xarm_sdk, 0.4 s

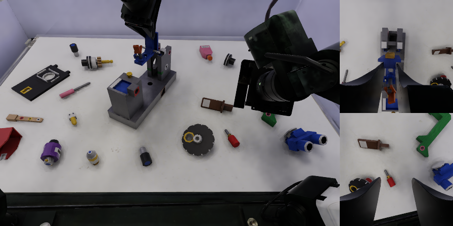R 236 -249 137, 68 -19 -71, -24 -97 2, 62. L 436 10 214, 60 -32 -73, -46 -89 2, 22. Camera -85 -25 483, 64 -4 -76, -3 -100 3
right.set_servo_cartesian([235.5, -248.7, 137.4, 178.1, -45.0, -12.7])
right.set_gripper_position(576)
left.set_servo_cartesian([435.9, 9.9, 213.7, 178.8, -43.2, -26.4])
left.set_gripper_position(207)

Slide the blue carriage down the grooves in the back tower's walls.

right.set_servo_cartesian([235.5, -248.7, 137.3, 178.0, -44.9, -12.6])
right.set_gripper_position(581)
left.set_servo_cartesian([446.5, 3.4, 208.2, 178.1, -44.5, -26.2])
left.set_gripper_position(0)
